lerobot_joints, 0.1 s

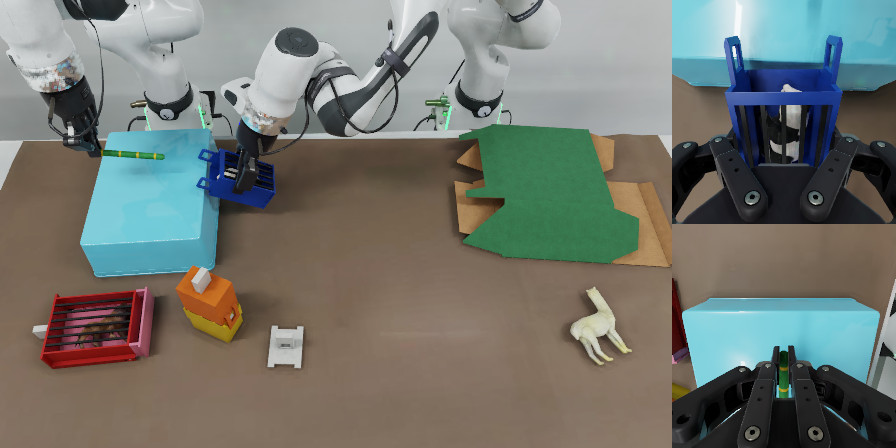R joints 13 -35 -18 -147 -12 112 92, 365 -450 200, -1 -3 -100, -100 -5 1, 11. L joints -24 23 -40 -112 4 151 28, 355 -194 103, 2 -40 -91, -100 -7 1, 79. Camera 1052 -30 889, -59 4 -81, 4 100 2
{"right_j1.pos": 12.8, "right_j2.pos": -34.5, "right_j3.pos": -17.7, "right_j4.pos": -146.6, "right_j5.pos": -11.7, "right_j6.pos": 111.8, "right_j7.pos": 91.8, "right_grip.pos": 13, "left_j1.pos": -23.7, "left_j2.pos": 23.2, "left_j3.pos": -40.0, "left_j4.pos": -112.4, "left_j5.pos": 4.0, "left_j6.pos": 151.4, "left_j7.pos": 27.5, "left_grip.pos": 91}

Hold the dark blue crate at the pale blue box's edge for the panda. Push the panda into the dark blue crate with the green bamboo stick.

{"right_j1.pos": 12.1, "right_j2.pos": -36.3, "right_j3.pos": -17.3, "right_j4.pos": -147.6, "right_j5.pos": -13.4, "right_j6.pos": 112.0, "right_j7.pos": 91.7, "right_grip.pos": 0, "left_j1.pos": -17.9, "left_j2.pos": 22.0, "left_j3.pos": -45.0, "left_j4.pos": -120.0, "left_j5.pos": -1.6, "left_j6.pos": 162.2, "left_j7.pos": 34.2, "left_grip.pos": 45}
